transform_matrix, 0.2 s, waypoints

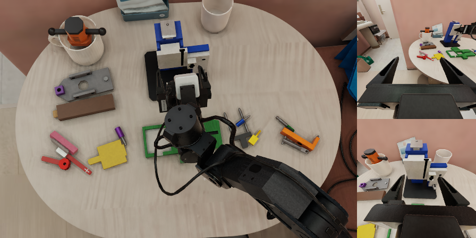R 464 5 140, 96 8 -28, 8 -100 -3, 78. L 121 329 168, 100 1 -9, 1 -100 -1, 101. Camera 159 26 910, 26 -1 -97, -6 -100 0
right matrix: 0.282 0.076 0.956 0.464 -0.006 -0.997 0.081 0.005 0.959 -0.029 -0.281 0.140; gripper: 0.078
left matrix: 0.091 0.007 0.996 0.121 -0.014 -1.000 0.008 0.329 0.996 -0.015 -0.091 0.168; gripper: 0.101

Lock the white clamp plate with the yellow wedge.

right matrix: 0.488 0.018 0.873 0.436 -0.078 -0.995 0.064 -0.037 0.869 -0.099 -0.484 0.129; gripper: 0.038
